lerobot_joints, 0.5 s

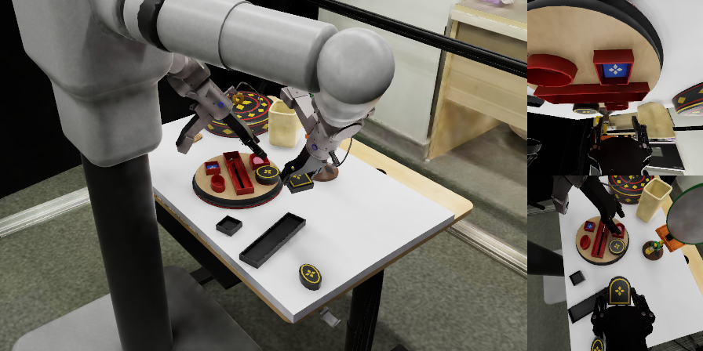R joints 88 73 -128 -112 43 14 25, 312 -192 121, 12 52 -85, 97 -23 0, 52. L joints -35 36 82 -108 99 -24 -55, 371 26 73, 56 -24 -79, 40 92 0, 66. Camera -359 -932 783, 51 66 -55, 79 -61 0
{"right_j1.pos": 87.8, "right_j2.pos": 72.7, "right_j3.pos": -128.5, "right_j4.pos": -111.9, "right_j5.pos": 42.5, "right_j6.pos": 14.2, "right_j7.pos": 25.1, "right_grip.pos": 74, "left_j1.pos": -35.1, "left_j2.pos": 35.7, "left_j3.pos": 82.0, "left_j4.pos": -108.3, "left_j5.pos": 99.3, "left_j6.pos": -24.3, "left_j7.pos": -54.9, "left_grip.pos": 94}

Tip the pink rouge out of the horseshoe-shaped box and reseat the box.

{"right_j1.pos": 87.8, "right_j2.pos": 72.7, "right_j3.pos": -128.5, "right_j4.pos": -111.9, "right_j5.pos": 42.5, "right_j6.pos": 14.2, "right_j7.pos": 25.1, "right_grip.pos": 15, "left_j1.pos": -34.2, "left_j2.pos": 35.2, "left_j3.pos": 83.3, "left_j4.pos": -105.4, "left_j5.pos": 102.1, "left_j6.pos": -22.0, "left_j7.pos": -52.2, "left_grip.pos": 95}
